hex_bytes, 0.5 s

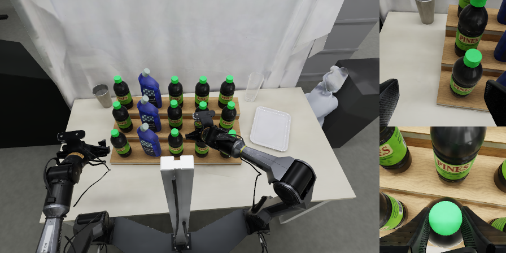R 60 764 482, -10 80 59, 99 1 16, 30. L -358 686 382, -12 63 77, 99 3 13, 87. Camera 976, 0 83 56, 100 0 0

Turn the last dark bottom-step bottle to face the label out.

7BA7E582D7277E18E0F8E8008008008008008001E2
